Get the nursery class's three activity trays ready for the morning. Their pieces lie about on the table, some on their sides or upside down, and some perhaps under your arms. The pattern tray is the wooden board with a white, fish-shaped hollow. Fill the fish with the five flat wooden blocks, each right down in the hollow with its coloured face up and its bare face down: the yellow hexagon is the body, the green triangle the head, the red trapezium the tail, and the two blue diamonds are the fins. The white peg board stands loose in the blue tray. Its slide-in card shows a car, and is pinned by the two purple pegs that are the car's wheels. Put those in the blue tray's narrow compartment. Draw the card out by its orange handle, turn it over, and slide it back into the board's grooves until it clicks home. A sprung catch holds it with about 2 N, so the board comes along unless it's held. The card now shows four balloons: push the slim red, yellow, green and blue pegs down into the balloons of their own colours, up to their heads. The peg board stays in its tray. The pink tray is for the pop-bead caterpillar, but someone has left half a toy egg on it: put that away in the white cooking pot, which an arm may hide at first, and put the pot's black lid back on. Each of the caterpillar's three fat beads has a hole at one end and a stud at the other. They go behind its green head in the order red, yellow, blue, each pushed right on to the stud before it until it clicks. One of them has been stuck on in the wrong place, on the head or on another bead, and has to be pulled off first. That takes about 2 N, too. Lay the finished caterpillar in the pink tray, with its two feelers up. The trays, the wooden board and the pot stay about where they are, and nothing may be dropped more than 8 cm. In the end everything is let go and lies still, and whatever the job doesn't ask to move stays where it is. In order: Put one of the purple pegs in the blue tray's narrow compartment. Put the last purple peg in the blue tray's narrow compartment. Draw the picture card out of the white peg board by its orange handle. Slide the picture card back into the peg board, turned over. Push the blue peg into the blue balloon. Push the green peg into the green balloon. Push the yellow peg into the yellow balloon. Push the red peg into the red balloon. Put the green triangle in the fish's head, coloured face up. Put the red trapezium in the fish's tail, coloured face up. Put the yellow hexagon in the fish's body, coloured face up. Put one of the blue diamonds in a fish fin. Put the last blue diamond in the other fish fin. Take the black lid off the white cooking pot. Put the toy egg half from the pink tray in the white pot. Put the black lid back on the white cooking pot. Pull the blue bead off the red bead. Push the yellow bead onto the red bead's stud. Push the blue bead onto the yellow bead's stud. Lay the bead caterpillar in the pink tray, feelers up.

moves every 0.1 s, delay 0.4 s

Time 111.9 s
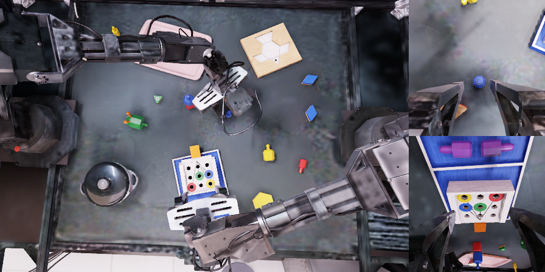C581 R498659238496597525402500481067 L517669293532587462577499563035

R530494514488504491493 L500500500500500500488
R523494518483507491500 L499500500500500500489
R512498521481510491500 L499500500500499500493
R506502518481510492500 L493487501500499501493
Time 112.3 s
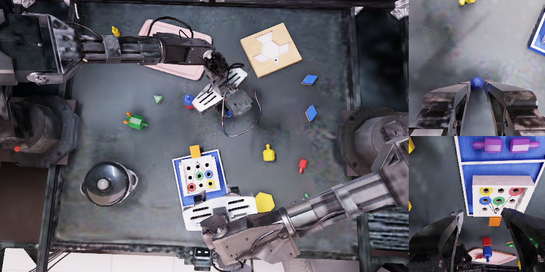C581 R508655239498597524402504479046 L517670292532587462577499563017

R504503514481509493500 L487473501499499501493
R504503510486507495500 L487471502
R503503509488507496500 L481470503500498500490
R503503508488506496500 L471475504500496501490
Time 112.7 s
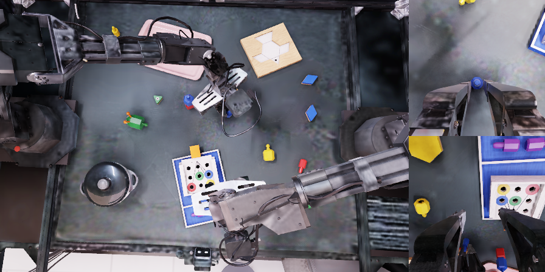C581 R514651243507600504402508483042 L517670292532587462577500564016

R503504508486506496500 L464476505500496501490
R503504508490505496500 L472481507500496500490
R503504510490506496500 L472482506500496499490
R503504508489506497500 L468483505500496500490
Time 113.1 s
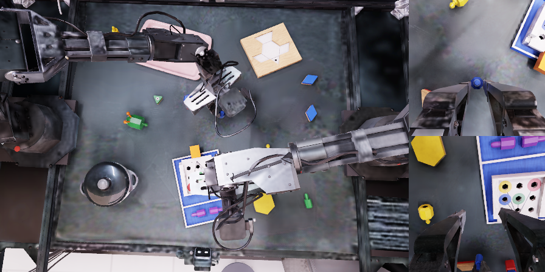C581 R514650246510598486401509489042 L510664290528587461577504564016

R504504508487507497500 L464481505500495500490
R503504508490506497500 L474484505500496499490
R502503510487508497500 L474482502505496494490
R502503509483509497500 L471479497508495490490
